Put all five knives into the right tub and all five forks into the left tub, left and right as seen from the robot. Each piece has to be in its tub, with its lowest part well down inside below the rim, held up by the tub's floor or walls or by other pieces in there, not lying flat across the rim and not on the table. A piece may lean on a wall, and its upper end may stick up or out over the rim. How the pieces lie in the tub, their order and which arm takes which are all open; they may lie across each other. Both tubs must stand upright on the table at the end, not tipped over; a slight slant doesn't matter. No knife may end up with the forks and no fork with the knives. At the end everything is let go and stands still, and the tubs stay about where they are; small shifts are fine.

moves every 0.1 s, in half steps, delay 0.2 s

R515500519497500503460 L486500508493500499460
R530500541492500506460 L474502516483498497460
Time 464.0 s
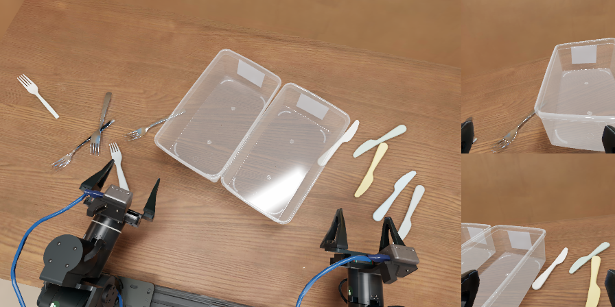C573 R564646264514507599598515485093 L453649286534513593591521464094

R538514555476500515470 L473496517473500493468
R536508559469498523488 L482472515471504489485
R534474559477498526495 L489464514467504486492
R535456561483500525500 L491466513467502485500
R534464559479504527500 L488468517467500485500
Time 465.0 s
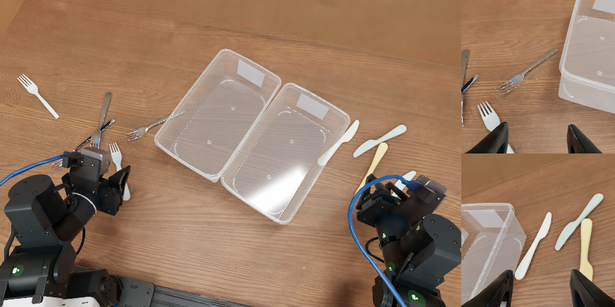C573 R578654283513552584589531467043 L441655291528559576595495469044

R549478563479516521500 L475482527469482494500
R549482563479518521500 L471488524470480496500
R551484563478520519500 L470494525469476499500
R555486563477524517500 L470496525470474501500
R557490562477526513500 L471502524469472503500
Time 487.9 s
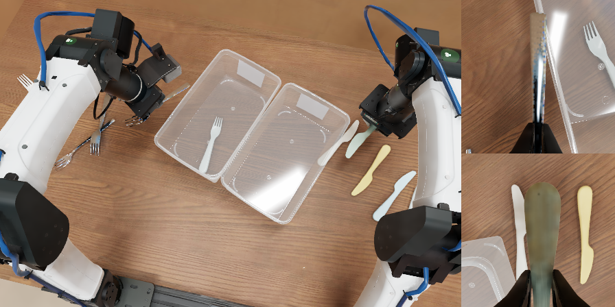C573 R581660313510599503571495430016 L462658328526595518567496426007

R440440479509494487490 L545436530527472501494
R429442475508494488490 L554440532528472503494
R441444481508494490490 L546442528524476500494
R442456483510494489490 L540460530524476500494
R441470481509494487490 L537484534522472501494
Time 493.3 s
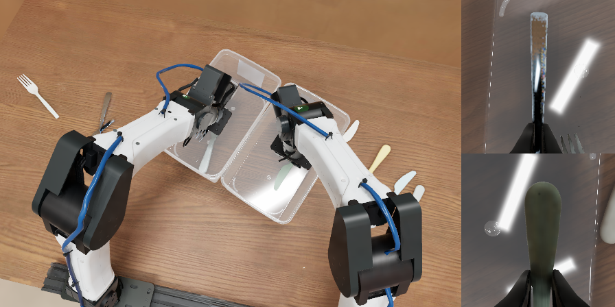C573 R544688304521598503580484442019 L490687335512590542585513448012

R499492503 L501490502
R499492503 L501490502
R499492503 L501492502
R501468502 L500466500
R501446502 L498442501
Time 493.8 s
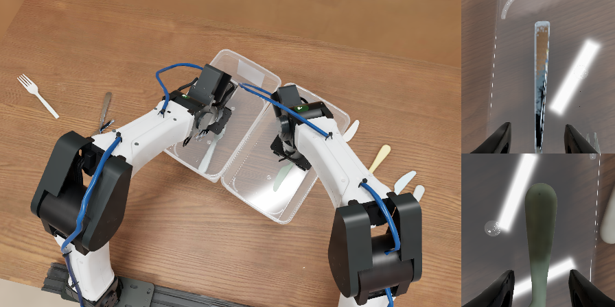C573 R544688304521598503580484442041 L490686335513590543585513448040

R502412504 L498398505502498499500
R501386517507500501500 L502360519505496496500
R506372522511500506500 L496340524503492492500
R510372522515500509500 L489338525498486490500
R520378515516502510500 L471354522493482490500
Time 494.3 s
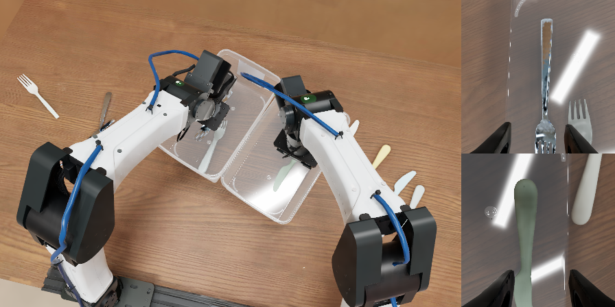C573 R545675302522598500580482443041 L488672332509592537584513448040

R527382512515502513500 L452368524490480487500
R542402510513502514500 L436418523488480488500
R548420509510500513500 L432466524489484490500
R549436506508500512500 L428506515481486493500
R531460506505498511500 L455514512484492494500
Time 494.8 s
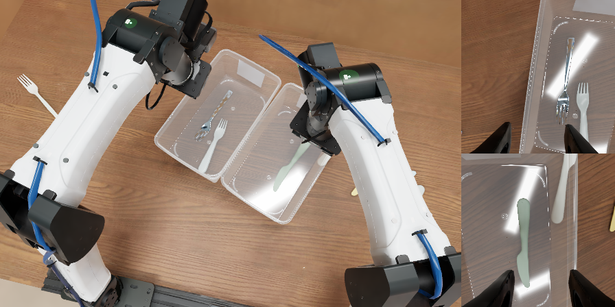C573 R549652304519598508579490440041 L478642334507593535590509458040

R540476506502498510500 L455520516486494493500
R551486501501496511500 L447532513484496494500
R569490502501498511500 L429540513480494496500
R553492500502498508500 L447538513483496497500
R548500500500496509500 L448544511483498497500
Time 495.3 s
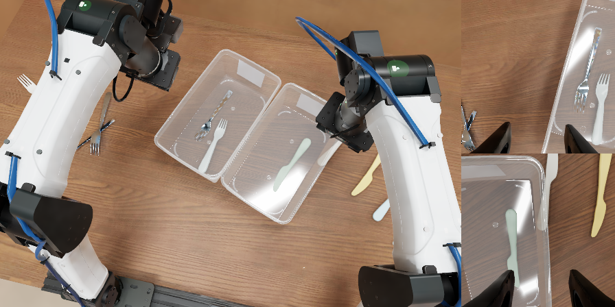C573 R559646303515598509579493439041 L463641335506595529594504466040

R548508500501496511500 L446548512482498495500
R564520500497498512500 L428552511480494496500
R549520497496498511500 L445552510481496498500
R545532497493496510500 L449556508480496496500
R543546498490496511500 L446560507480496496500
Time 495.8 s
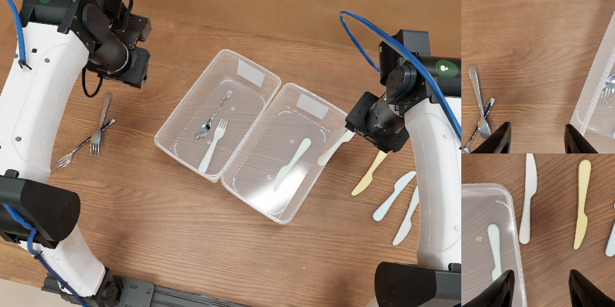C573 R572647303513599508577495437041 L449644336504597523596502473040

R556556497488498512500 L432564509480494496500
R545554497488498512500 L446556507483496497500
R541570499486496513500 L450562505480496496500
R539582500485496516500 L447568504480496496500
R548590498483498516500 L433576507480492496500
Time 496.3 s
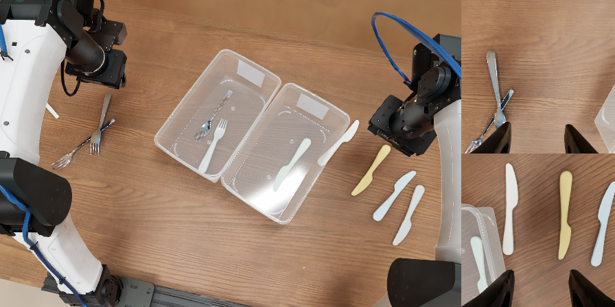C573 R581649302512599508577496436041 L436650337502599517598501479040

R536578497485498516500 L449562508484494494500
R531580497487498515500 L453568508485494496500
R530584497490498516500 L453576508483494497500
R533592496490498516500 L445584510483492497500
R527586492487498515500 L451576509485494496500
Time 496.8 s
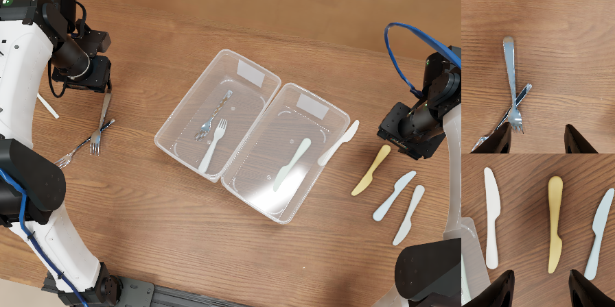C573 R589658302508600504577496436041 L425658337501600509599500485040

R516580493489498514500 L465570509488496497500
R509574496492498512500 L478564510492500497500
R508572494492498512500 L480566509492500497500
R507568490491500513500 L480568500489500496500
R507564490491500513500 L481572493487498495500
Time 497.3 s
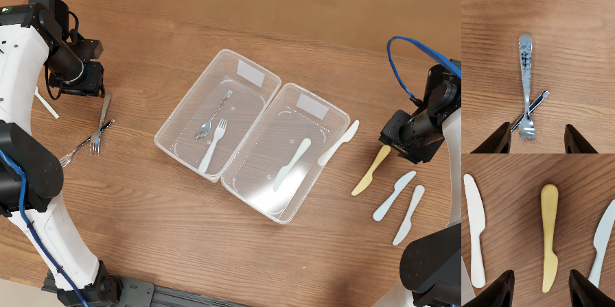C573 R594667302506600503577497436041 L418666338501600506599499490040

R506560493491500513500 L486568493487498495500
R506558493491500513500 L488564492488500497500
R504558494492500512500 L490562493488500497500
R504556494492500512500 L490562492488500497500
R504556489492500510500 L488562492488500497500
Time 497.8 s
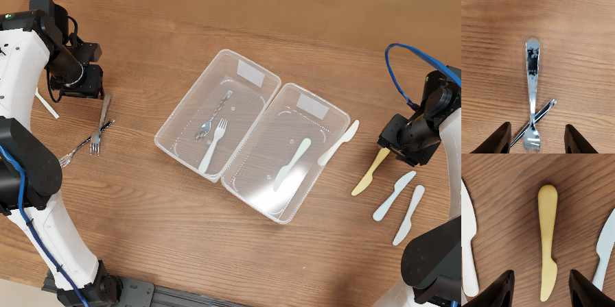C573 R595672302505600502577498436041 L416671339501600505600499491040

R503550492492500510500 L487558491488500497500
R502546490492500510500 L490552492488500497500
R503542492492500510500 L491548491488500497500
R503542492492500510500 L492546493488500497500
R503542492492500510500 L492546493488500497500
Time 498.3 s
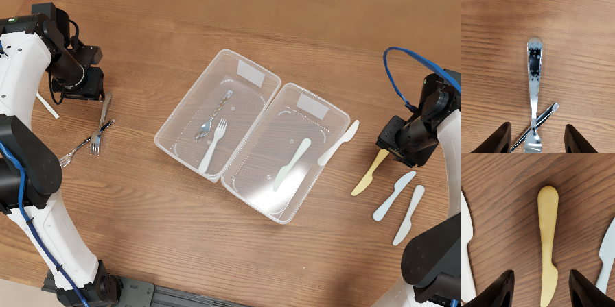C573 R595674302504600502577498436041 L415673339501600505600499491040

R503540492493500510500 L492544493488500497500
R503540492493500510500 L492542493489500496500
R501532493495500509500 L491540495490500498500
R500526496495498509500 L493538494490500498500
R498524496494498507500 L492538493490500498500
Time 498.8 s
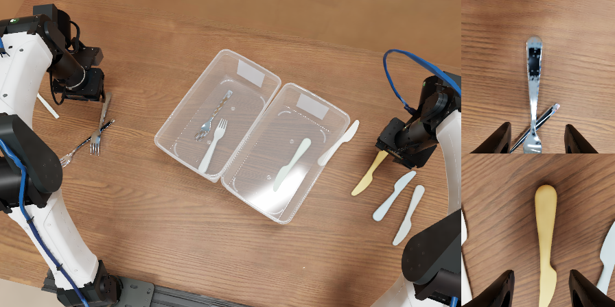C573 R596676302503600501577498436041 L415674339501600504600499491040

R500524496496500506500 L492538493490500498500
R500522496496500506500 L492538493489500496500
R500520496496500506500 L492538493489500496500
R500520496496500506500 L493538494490500498500
R500520496496500506500 L493538494490500498500
R500520496496500506500 L493538494489500496500
R500520496496500506500 L493538494489500496500
R500518496496500506500 L493538494489500496500
R499514498 L493538494490500498500
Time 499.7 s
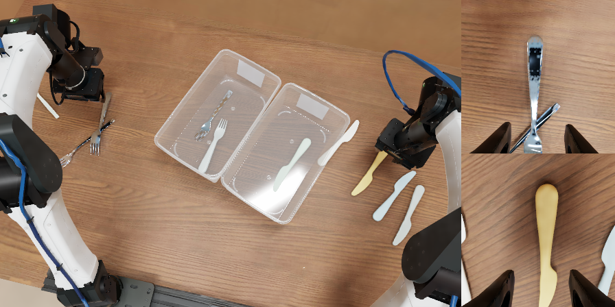C573 R595677301502600500577498436041 L415674339501600504600499492040

R499506498 L493538494490500498500
L494530496492500497500
L494522496495500498500
L495522498
L497522497495502498500
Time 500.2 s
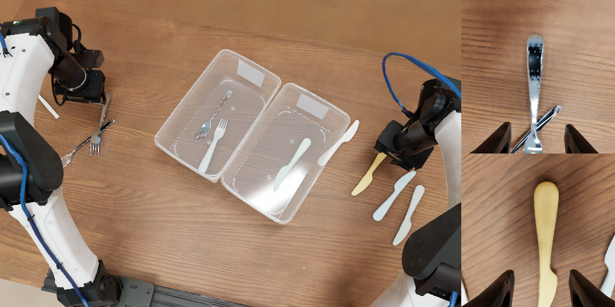C573 R596679301500600499577499436041 L415676338501600502600499492040

L497522497495502498500
L497522497495500498500
R499514498 L492534502495502498500
R501530497 L487548506495502498500
R500546496500502500500 L485566507495502498500
R500552496 L486574504495504498500
R498550495 L491572495492504497500
R498534495 L495560489490504498500
R498526495498502501500 L499556487489502496500
R498522496498502501500 L498552486490502498500
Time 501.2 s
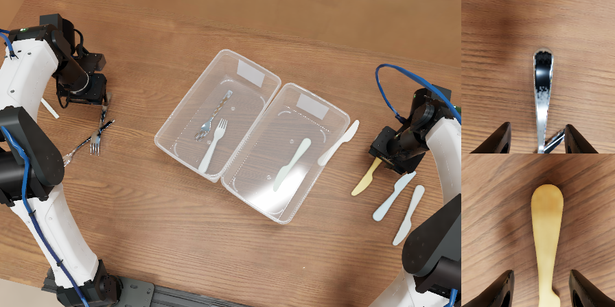C573 R596687301500600499577500436041 L413683341501600503600499490040

R498524495 L500552485490502498500
R497526493496502502500 L499552483489502496500
R497524493 L500552485489500496500
R498522495 L500552485489500496500
R498522495498502501500 L500552485489500496500
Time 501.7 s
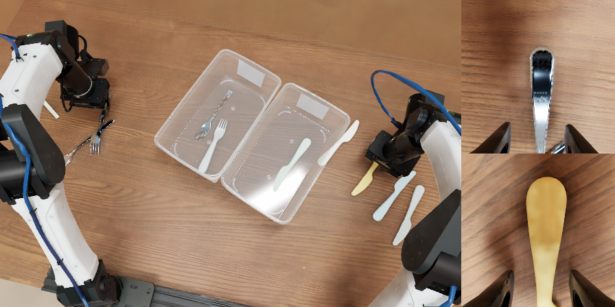C573 R595691299499600498577499436041 L413687340502600501599499490040

R498520495 L500546485492500497500
R498520495 L500538487492500497500
R498520495 L499532487492500497500
R498520495 L499528489492500497500
R498520495 L499528489492500497500
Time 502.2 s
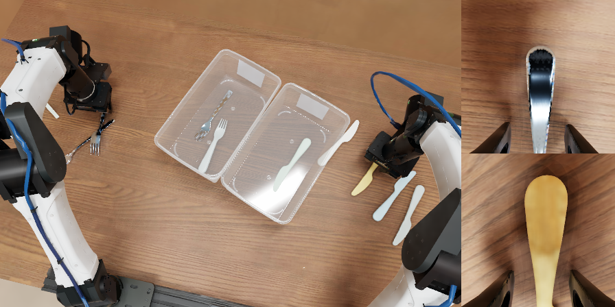C573 R595692299498600498577500436041 L413690339502600500599498490040

R498520495 L498528490492500497500
R498520495 L498528490492500497500
R498520495 L498528490492500497500
R498520495 L498528492495500498500
R498520495 L498526492495500498500
R498520495 L498522492495500498500
R498520495 L498522492
R498520495 L498522492
R498520495497502499460 L498522492495500498460
R498520495497502499460 L498522492495500498460
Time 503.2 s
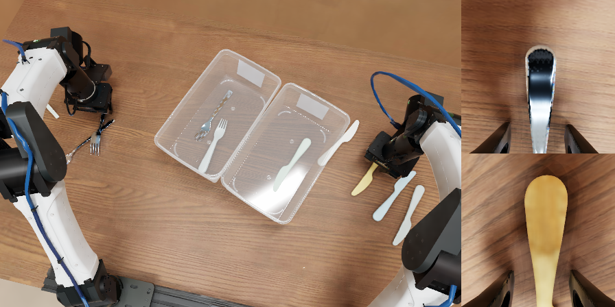C573 R595692299498600498577500436041 L413691339502600499599498490040

R496520491494502501483 L498522492495500498483
R495520489494502501484 L498522492495500498488
R496520491494502501484 L498522492495500498488
R496520491494502501490 L498520492495500498488
R496498491 L503494492
R495476489494502501490 L507466490
R493440494 L525424493497502499490
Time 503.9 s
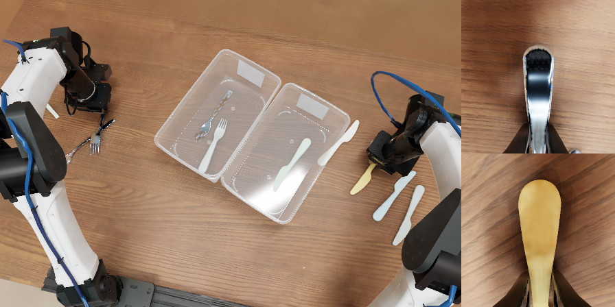C573 R595692300499600499577500436017 L413691339502600499599498490013

R493406508 L542388505
R490380527511500495490 L562362520515508500490
R483366534517500494490 L584348525524510500490
R488390532519500494490 L566374525526508499490
R470388536522498494490 L574370523530508497490
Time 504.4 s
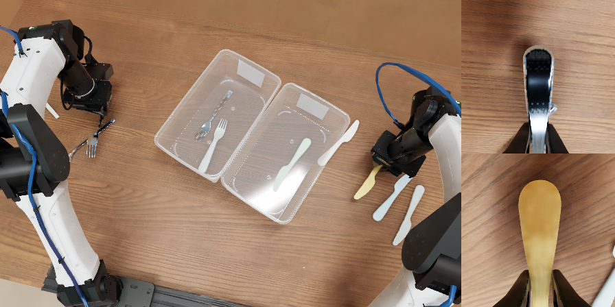C573 R593683295495599489576497436017 L418682334503599489599495487012

R451382531520498495490 L588368515531510495490
R438386533521498497490 L592372509530508493490
R435392536523498496490 L602374511532510492490
R438402533521500497490 L594382508531508490490
R456424524519500498490 L564406506524504491490
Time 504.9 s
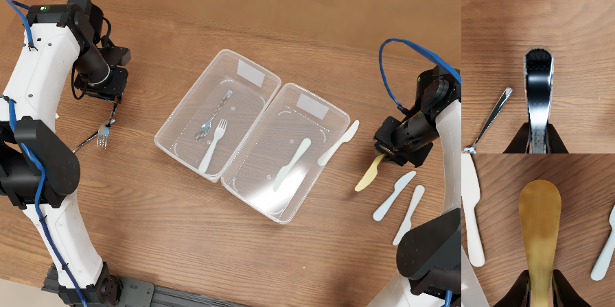C573 R587669298495600492578499437017 L433667335503600497597496478012

R452432524519502498490 L567410502524504489490
R442434522517502499490 L577408500524506489490
R428428524519500498490 L590400499525508488490
R440432523519500498490 L577404500524506489490
R442436522520500500490 L576408498523504487490
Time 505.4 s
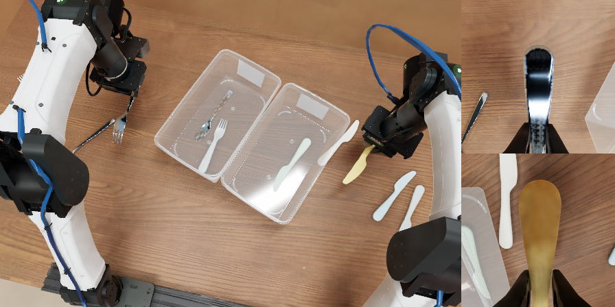C573 R578662301494600494578501438017 L446660336506600503596496472012

R439440521518502501490 L581412498522504486490
R429440522518502501490 L591412496522506486490
R438444519518500501490 L576418494520506486490
R438448517516500501490 L580428492516506486490
R436452518516502501490 L584432490514506487490
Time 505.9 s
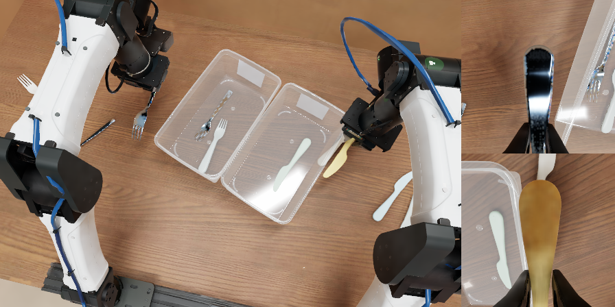C573 R566660304493600497580504440017 L460653336509599508594494465012

R427452522518502501490 L595436496516508486490
R438456517516502501490 L581456494509506487490
R440464518516502501490 L580480492503506488490
R437470522516502501490 L584492490501506488490
R428478524514500502490 L593494493503508488490
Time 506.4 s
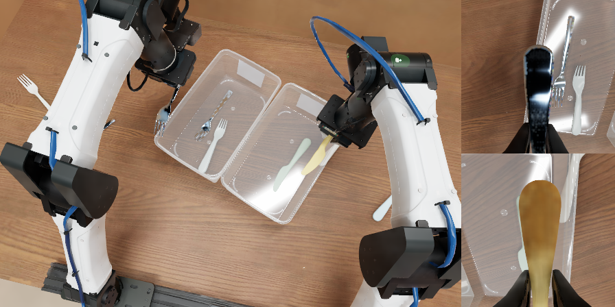C573 R555659306492600498580505441017 L475646335515598514591492458012

R440478518512500503490 L577486491504506489490
R445492519512502503490 L575496492504506489490
R446508522510502502490 L573510495504506489490
R439524515505500502490 L580524497502508490490
R449522504 L563520489498506492490
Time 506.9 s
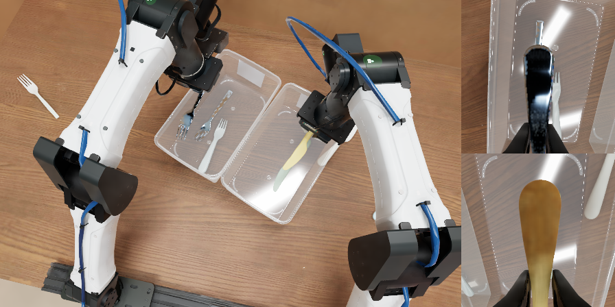C573 R545659310491600503581509442017 L488650334518598512588490454012

R456540500501500502490 L555538486495508494490
R462550504 L548548489496508495490
R461558500501500502490 L550562488492510497490
R464536499 L541546484492508497490
R470542496 L538552483489510501490
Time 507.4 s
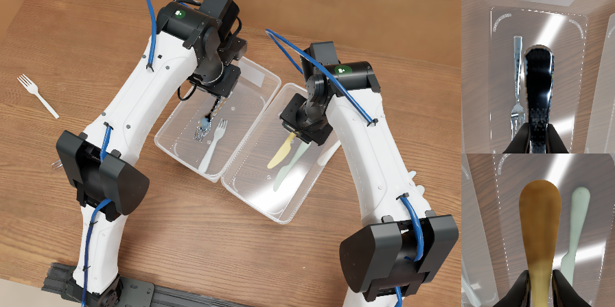C573 R538666312490599506581512443017 L497659335520597511586488450012

R471550500 L534554487487508501490
R472560497 L533562491486510504490
R475550494 L532540492490508502490
R480544494 L531522497495508498490
R483536497 L529508502500506496490
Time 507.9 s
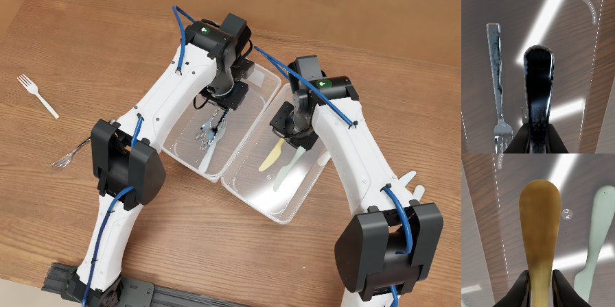C573 R534676313489599507581513443017 L500676333514599499585487448012

R483534497 L527506501500504496490
R483532497 L524508495
R482528495 L524506495500504496490
R483524497 L523500494498504496490
R485520496 L523504494
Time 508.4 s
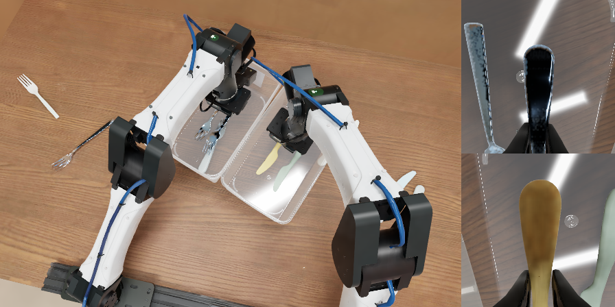C573 R534683313489599507581513443017 L501683333512599495584487448012

R485520496 L524504495
R485520496 L523498494500504496490
R485520496 L523500494
R485514496 L524498495
R485510496 L523492496
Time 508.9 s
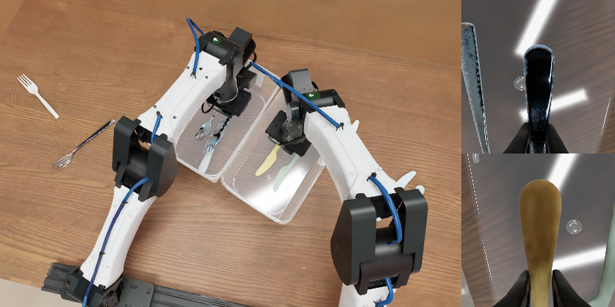C573 R533686312489599507581513443017 L501686333511599493584487448012

R483506497 L523484498502504495490
R483506497 L523484498502504495490
R483506497 L523484498504504494490
R486506498 L523484498504504494490
R486506498 L523484496502504495490
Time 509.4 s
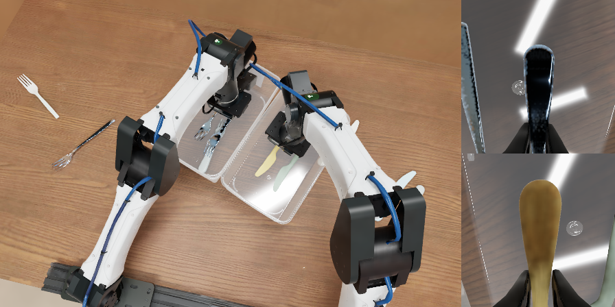C573 R533687312489599506581513443017 L501688333510599492584487448012

R489504496 L523484496502504495490
R492504497 L523484496504504494490
R493504499 L523482496504504494490
R491502500 L522484494502504495490
R491502500 L522484494502504495490
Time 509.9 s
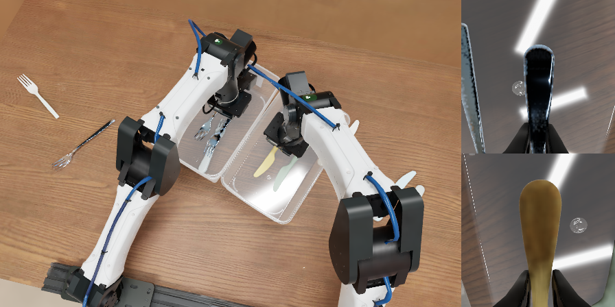C573 R532688312489599506581513443017 L501688333510599492584487448012

R491502500 L523484496504504494490
R491502500 L523482496504504494490
R491502500 L522484494502504495490
R493502499 L522484494502504495490
L522484494504504494490
L523482496504504494490
L522484494502504495490
L522484494502504495490
R502502499500500500526 L522482494504504494530
R500500500501500502526 L523482496504504494530
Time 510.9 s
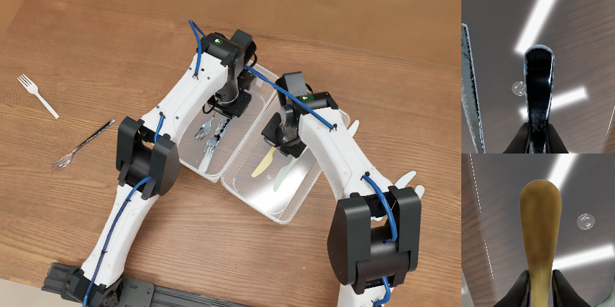C573 R531688312489599506581513443017 L501688333510599492584487448012

R502500499501500502519 L522484494502504495522
L521480493502504495500
R503496501 L522480494502504495500
R501494502 L522480494502504495500
R503472501 L520452495507504492500
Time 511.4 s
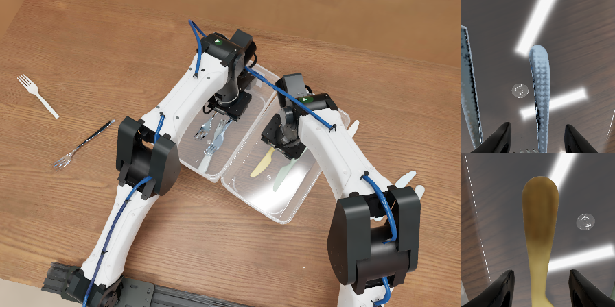C573 R531689312489599506581513443041 L502688333511599492584487448040

R503448501 L520426495509504491500
R507410501 L508384490514504487500
R511374515510500502500 L503338497525504482500
R507386525515500504500 L507348501527502481500
R516374521519502502500 L489342501526506484500
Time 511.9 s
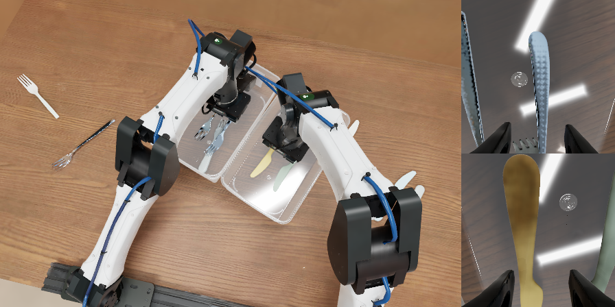C573 R532686308490599499581508442041 L500685331510599491584487448040

R530364508516502501500 L463354491517508490500
R544364504515504500500 L437380487514508496500
R555370506520504500500 L429388495517508494500
R559384499518504501500 L426394492518508496500
R545410502515502500500 L453416493515508495500
